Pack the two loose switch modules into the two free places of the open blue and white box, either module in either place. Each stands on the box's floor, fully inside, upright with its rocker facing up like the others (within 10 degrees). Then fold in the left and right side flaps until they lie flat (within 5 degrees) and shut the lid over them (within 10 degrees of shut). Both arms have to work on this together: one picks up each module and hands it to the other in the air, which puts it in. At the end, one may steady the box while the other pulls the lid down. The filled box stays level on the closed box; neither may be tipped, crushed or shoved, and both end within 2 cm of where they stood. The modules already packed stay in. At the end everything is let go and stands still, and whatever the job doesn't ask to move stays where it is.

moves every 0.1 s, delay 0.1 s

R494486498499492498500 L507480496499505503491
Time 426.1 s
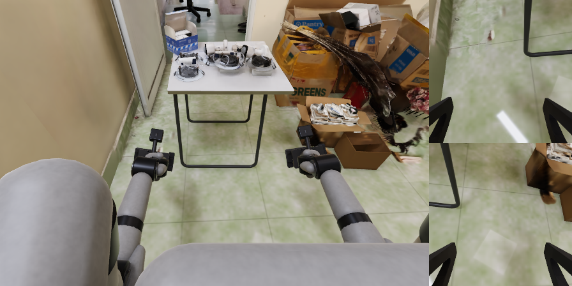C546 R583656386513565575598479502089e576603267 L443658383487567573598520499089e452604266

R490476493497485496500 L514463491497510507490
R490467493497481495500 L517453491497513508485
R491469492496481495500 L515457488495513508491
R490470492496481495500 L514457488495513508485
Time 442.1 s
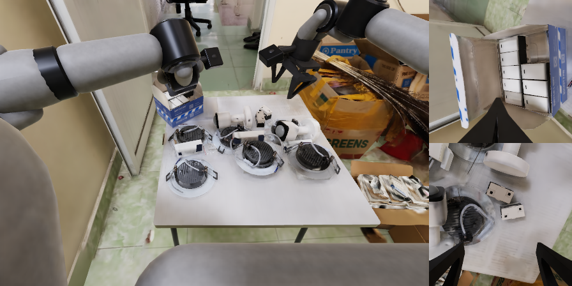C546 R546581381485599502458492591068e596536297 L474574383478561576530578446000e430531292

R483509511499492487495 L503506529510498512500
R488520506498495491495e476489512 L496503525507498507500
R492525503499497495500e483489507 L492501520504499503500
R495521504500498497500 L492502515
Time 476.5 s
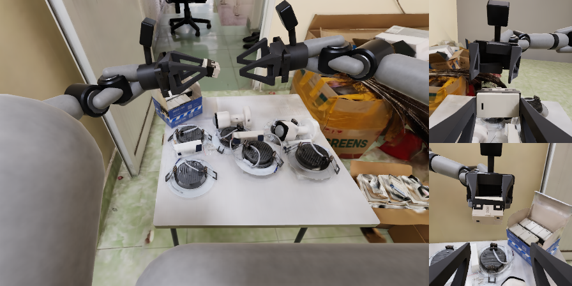C546 R514557367402518497498501600060e605540289 L496555362599489509508491401041e414545274

R503504535499500483500 L493507515495492518490
R502501535500500483500 L492507515495492517490
R502500535500500484500e467488524 L492508514494492517490
R502502534499500484500e463488524 L492507515494492518490
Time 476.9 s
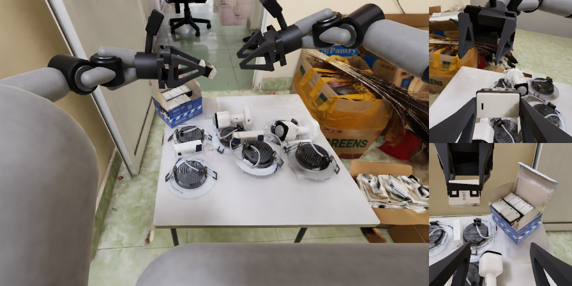C546 R516559383411545496497502600060e592534299 L494558367597517519521486403041e414536275

R502505533498500484500 L492506515495492518490
R500504532498500484500 L492505516496492517490
R499502532499500484500 L494506515495493517490
R497501531500499484500 L493507515495492517490
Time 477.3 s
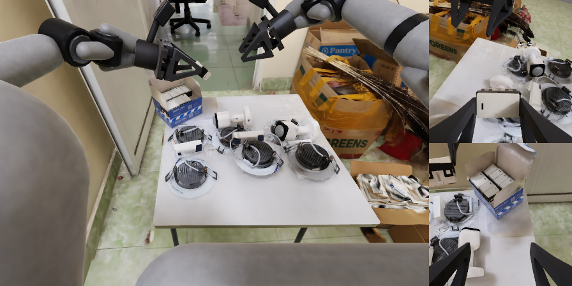C546 R520562397425566497499504600060e574529308 L490561372587543525535485407041e416530277

R492501515499498492500 L494505516496492517490
R488508501497498498500e475502506 L494505515496493517490
R493514496496499499500 L493505515495493517490
R501509498 L494505515495493517490e516496519
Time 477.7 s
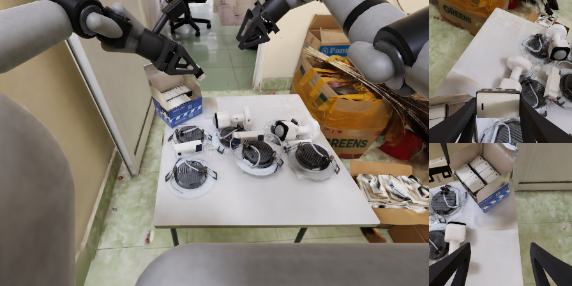C546 R516559402430571497498502600060e560525312 L488564377573561529546487412041e420527282

R504503500 L494505515496493517490e518496521
R503503500 L495505515496493517490
R503503500 L494503516496493517490
R503502500 L496504515496493516490
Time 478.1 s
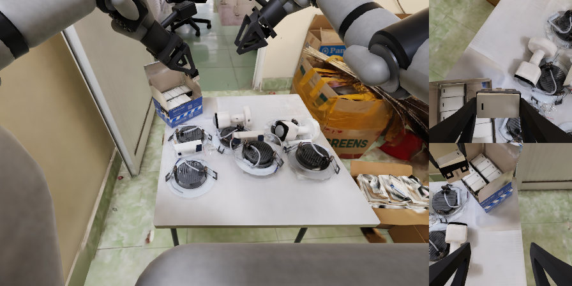C546 R516561402430571496498504600060e559526312 L483567383550581530558494419041e429524290

L498507513496494514490
L499510511496495513490
L501517507497498508490
L504519504499500503490
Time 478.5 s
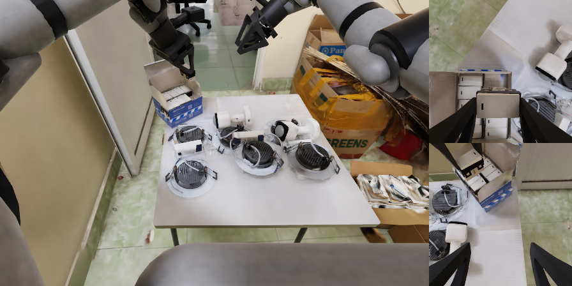C546 R516561402430571495498504600060e560526312 L483571388534590529564500423041e437522296

L502521503
L499520504
L499514503500499502490
L499511502
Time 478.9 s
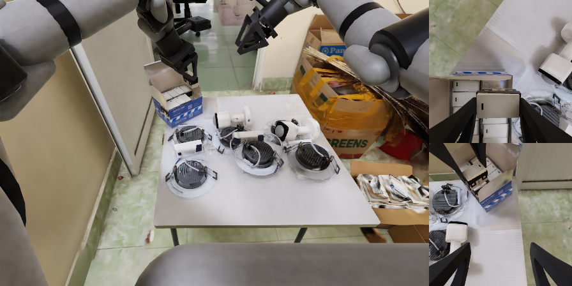C546 R516561402430571495498504600060e560526312 L484576388534590527564499423041e438524298

L499510502
L498512502
L499512502
L499511502
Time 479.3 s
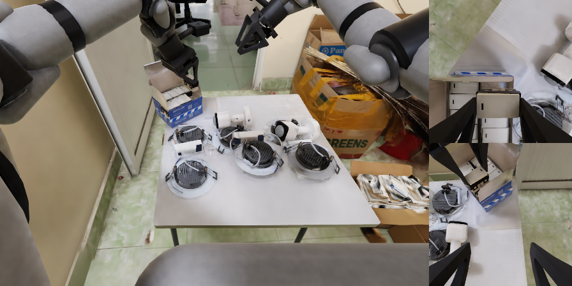C546 R516561402430571495498504600060e560526312 L484578389533590527564499423041e439525298

L498512502
Re497496500 L498509502
Re497496500 L498506502
L499503502
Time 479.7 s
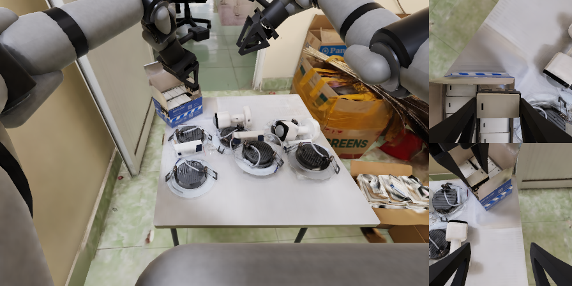C546 R518562402430571495499505600060e560526312 L484581389533590527564499423041e438527299

R497497500 L499503502
R497498500 L499503502
R498498500 L499503502
R498499500 L498503501
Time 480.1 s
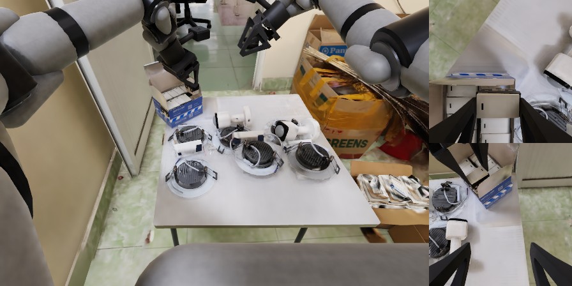C546 R518562402430571495499505600060e560526312 L484581389533590527564500423041e439527299

L499503500
L499501500
hold
hold
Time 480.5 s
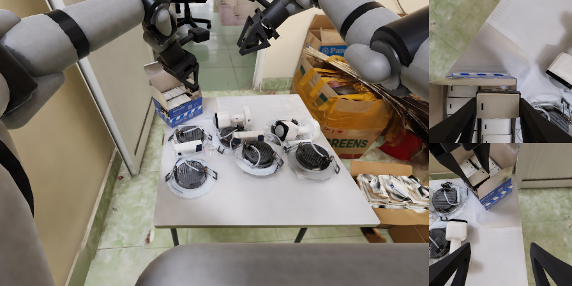C546 R518562402430571495498505600060e559525312 L483582389532590528564500424041e439527299

hold
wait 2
L502501502
L503503505
L503503504
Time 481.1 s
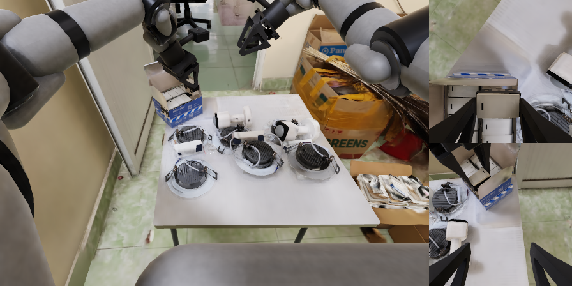C546 R518562402430571495498505600060e559525312 L483582390532590528565501424041e439527299

L503501500
L502500499
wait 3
L502503499
L503505498
L503508498
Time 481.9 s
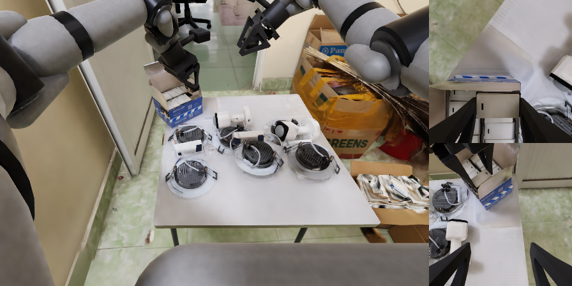C546 R518562402430571495498505600060e559525312 L484583391532591528565501424041e440528300

L501509499
L502508500
L501508500
L502506500
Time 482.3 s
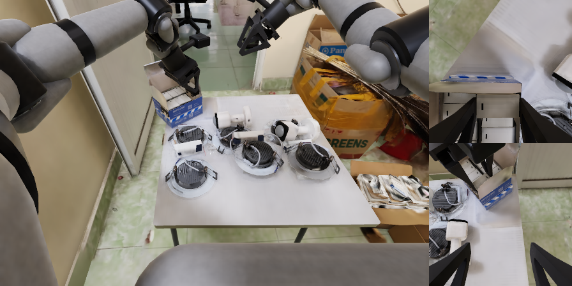C546 R518562402430571495498505600060e559525312 L484586390532591528565501424041e439530300

L501506500
L501507500
L501508500
L501506500
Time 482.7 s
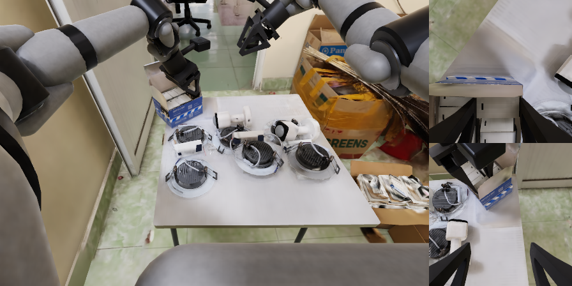C546 R518562402430571495498505600060e559525312 L484588390532591528565500424041e439531300

L502502500
hold
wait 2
L500500501500500500514
L501500501500500500513
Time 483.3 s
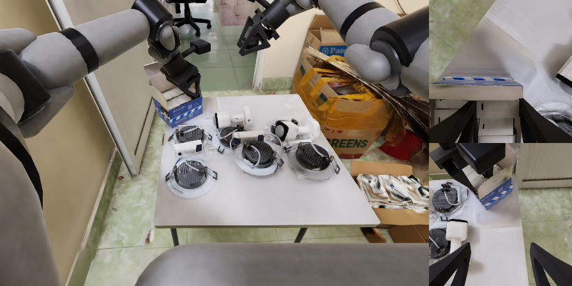C546 R518562402430571495498505600060e559525312 L484590390532591528565500424042e439532300

L501499500500500500512
hold
hold
hold
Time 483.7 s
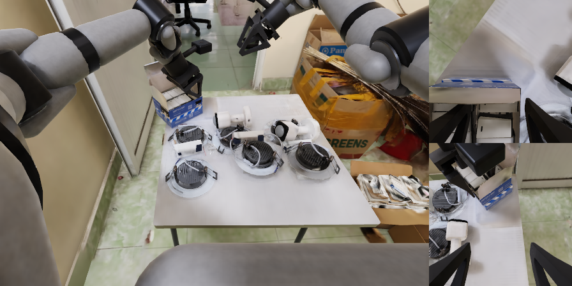C546 R518562402430571495498505600060e559525312 L485589390532590528564500424053e439531300

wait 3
L499491500
L499482499
L494471495501499499500
L489466490501498497500
L486469490501498497500
R487507500500500500482 L481479489504495496483
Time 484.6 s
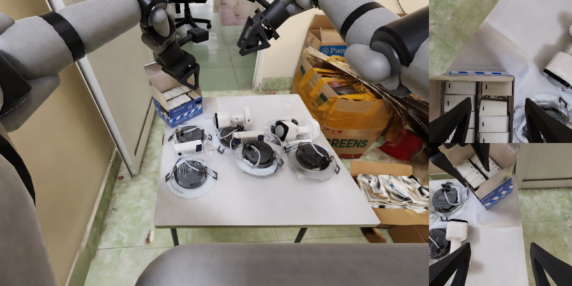C546 R518562402430571495498505600060e559525312 L481578387534589530566500425053e435528296

R474515500500500500482 L479488486505493493483
R472516499500500500490 L478497486504493494491
R471517498500500500482 L474503486504492494485
R472520499499501500482 L476500485506492492485
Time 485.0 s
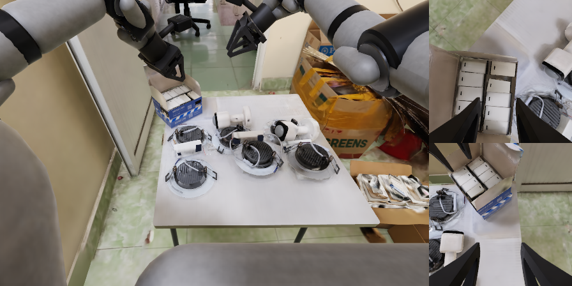C546 R509565402430571496497503600036e555526312 L475574383538584539571500430031e426527289

R475517500499500500491e489518503 L478497487506493493492
R472518499499500501486 L475501487505492493489
R469517498500500501486 L477501485505492492489e479500468
R473514498500500500494 L479501488504493494495e484498473
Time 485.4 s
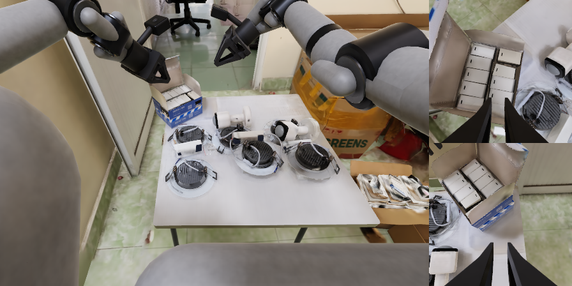C546 R499573401430571495498505600009e551532313 L468572378543576550578498437008e417528278

R478514497500500500496 L483512491503495496496
R483514496 L489518492502497497500
R488512497 L493519492500498497500
R495512497 L496517495
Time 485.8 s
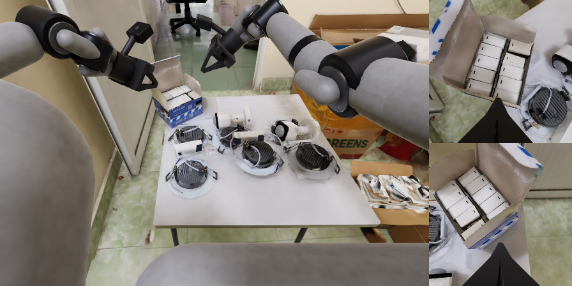C546 R490579400430571495497504600000e547534313 L461576375543570556582496442000e413528270

R497510497e497490499 L499513498
R499509497e496490499 L501513498
R499504499 L500511499
R497500500 L499509499
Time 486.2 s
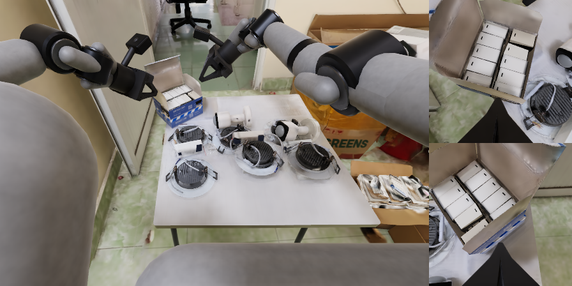C546 R489583398429571494498506600000e546533313 L461581374544570556582494443000e412529269

R498503500 L500508500
R497505498 L500509500
R496505498 L500509499
R498504499 L499507499
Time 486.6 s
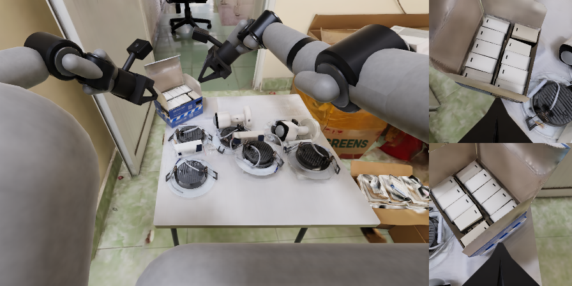C546 R488585397430571495498506600000e545532312 L461583374544570556582494443000e412530269

L499504500
hold
hold
hold
R494498496
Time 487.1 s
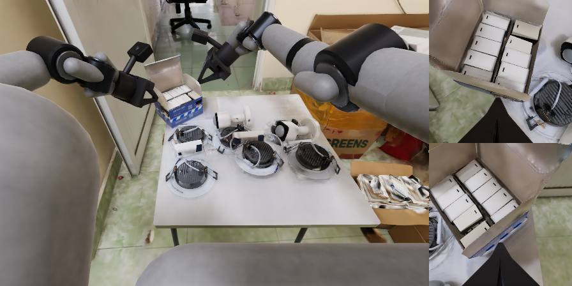C546 R488585397430571495498505600000e544530312 L461584374544570556582495443000e412531269

R488496492
R484494489 L506498505
R483494489 L511496511
R485501489 L515497514
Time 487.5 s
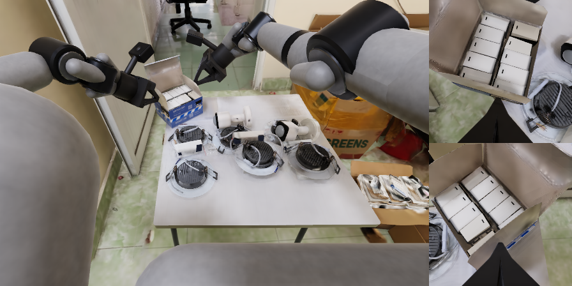C546 R483585393429571495499506600000e539525310 L463585375544571555582494443000e413532271

R487506490 L515496515
R491507493 L514499513
R494506495 L512501512
R497503498 L506501507
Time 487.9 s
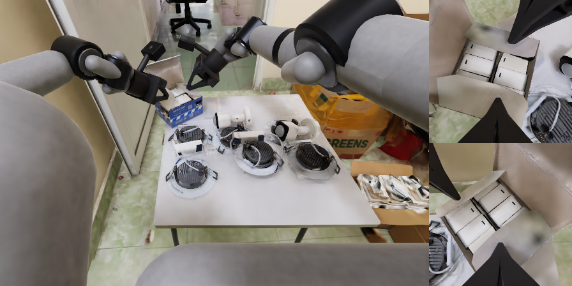C546 R479587391429571495498505600000e535522309 L468586380544570556582494443000e415537276

R498504498 L504502505
R497505498 L503504504
R497507498 L503505504
R497507498 L503507503
